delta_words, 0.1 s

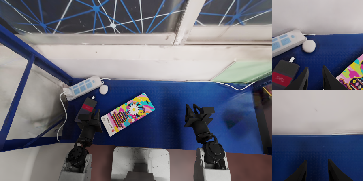R 232 621 107, -8 45 89, 99 12 3, 31. L -224 634 89, 10 43 90, 99 0 -11, 22. Camera 776, -4 96 29, 100 4 0

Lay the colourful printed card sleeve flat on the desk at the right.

R left 12 down 3 away 8 tipnear 5 ccw 5 tipleft 5 close 2 L right 14 down 10 near 30 tipnear 3 cw 2 tipleft 1 close 22
